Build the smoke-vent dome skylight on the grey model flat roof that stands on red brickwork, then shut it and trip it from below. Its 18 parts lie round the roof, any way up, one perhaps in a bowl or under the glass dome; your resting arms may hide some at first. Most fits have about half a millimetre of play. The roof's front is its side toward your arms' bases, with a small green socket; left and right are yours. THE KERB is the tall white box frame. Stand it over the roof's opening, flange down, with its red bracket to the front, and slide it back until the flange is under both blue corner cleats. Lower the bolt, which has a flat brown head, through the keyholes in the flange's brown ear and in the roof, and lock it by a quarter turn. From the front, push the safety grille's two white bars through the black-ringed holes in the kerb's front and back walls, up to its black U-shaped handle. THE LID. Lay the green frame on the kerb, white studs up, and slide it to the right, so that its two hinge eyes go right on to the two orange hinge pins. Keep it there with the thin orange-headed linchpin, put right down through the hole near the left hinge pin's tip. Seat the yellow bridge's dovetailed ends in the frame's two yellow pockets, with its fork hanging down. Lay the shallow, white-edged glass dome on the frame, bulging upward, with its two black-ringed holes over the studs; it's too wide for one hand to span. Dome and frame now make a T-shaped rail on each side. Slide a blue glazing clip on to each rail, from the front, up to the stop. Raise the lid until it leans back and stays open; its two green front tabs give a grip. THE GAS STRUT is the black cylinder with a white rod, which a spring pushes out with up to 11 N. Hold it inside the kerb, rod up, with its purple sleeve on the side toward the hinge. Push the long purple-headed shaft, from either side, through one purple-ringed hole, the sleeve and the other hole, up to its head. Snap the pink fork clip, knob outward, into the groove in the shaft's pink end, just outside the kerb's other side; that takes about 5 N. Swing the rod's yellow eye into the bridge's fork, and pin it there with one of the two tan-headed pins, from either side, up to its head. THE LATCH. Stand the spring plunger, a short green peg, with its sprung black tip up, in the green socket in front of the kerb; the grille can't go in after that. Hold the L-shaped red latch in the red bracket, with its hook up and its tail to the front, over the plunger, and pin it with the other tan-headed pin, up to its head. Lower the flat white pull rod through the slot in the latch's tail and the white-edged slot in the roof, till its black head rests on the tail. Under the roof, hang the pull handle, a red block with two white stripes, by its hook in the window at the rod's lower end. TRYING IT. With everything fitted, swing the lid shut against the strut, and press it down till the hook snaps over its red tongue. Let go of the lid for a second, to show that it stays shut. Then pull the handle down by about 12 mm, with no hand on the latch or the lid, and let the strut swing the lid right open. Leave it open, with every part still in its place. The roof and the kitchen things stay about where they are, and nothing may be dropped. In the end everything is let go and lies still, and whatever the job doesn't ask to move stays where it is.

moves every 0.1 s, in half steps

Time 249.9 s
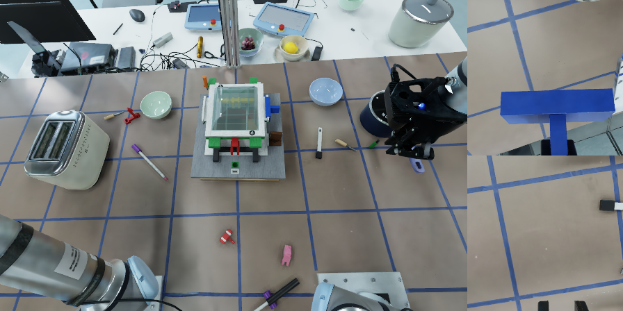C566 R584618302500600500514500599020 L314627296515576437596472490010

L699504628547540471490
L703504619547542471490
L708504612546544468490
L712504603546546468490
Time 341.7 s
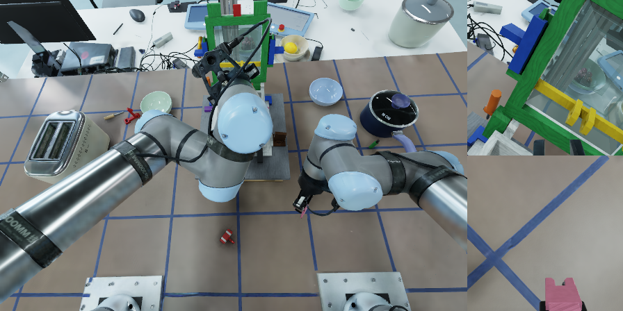C566 R544675281493594467443469424018 L494609351489553584586462535019

R568476653547368522490 L669526356547548566500
R571474652545366517490 L653540342546542563500
R570472649542364509490 L626568338540534556500
R569468647540364503490 L606594340536528550500
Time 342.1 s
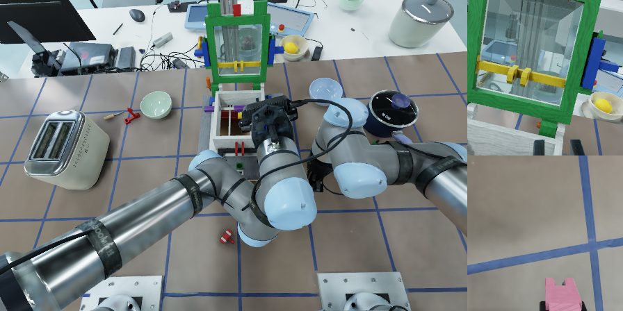C566 R552672299498599484496484401018 L513613333495534594598482512019

R556462641536362499490 L576620365529520538500
R544456633532362497490 L553640390522514528500
R520448622527360495490 L531644424516508518500
R500442615521360492490 L514644451510504511500
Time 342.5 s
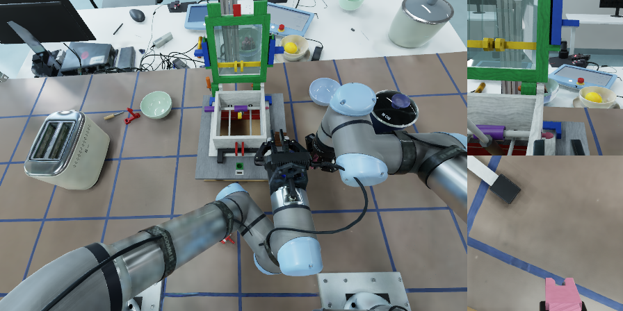C566 R557668315503600499551497414018 L521629320497524597600495504019

R478436604518358491490 L505628471506502507500
R462432597514358489490 L500614485
R451430592512358488490 L499592493
R443430588511358485490 L500574496
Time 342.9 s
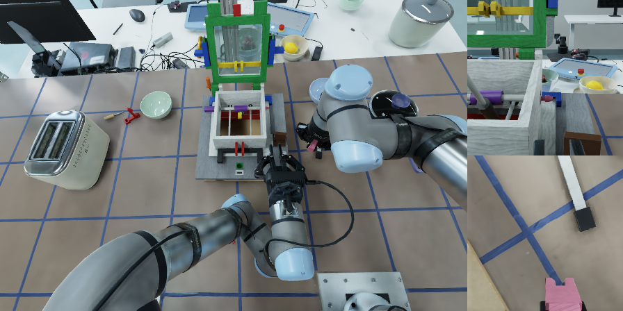C566 R554661325505600507587499450018 L522641317497522598600497503019

R439430584510358483490 L499550497
R436430581511358481490 L499530497
R433432577512358479490 L500516500
R430432575510360478490 L500508500
